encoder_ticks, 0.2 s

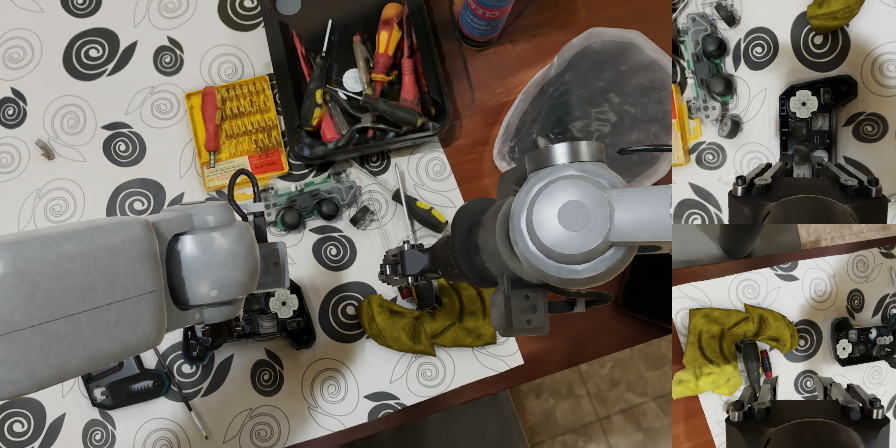R joints 29 28 -85 128 -20 5 -52, 325 -95 107, 12 32 -94, 20 92 34, 42. L joints -46 -75 115 -105 -66 37 17, 363 92 38, 0 0 -100, -98 19 0, 18. Camera 231 11 999, 19 -6 -98, -33 -95 0
2374,2362,1082,3502,1821,2110,1455,42,1527,1193,3359,853,1292,2470,2239,18

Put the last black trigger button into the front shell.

2374,2362,1082,3502,1821,2110,1455,43,1530,1176,3378,862,1273,2449,2224,11
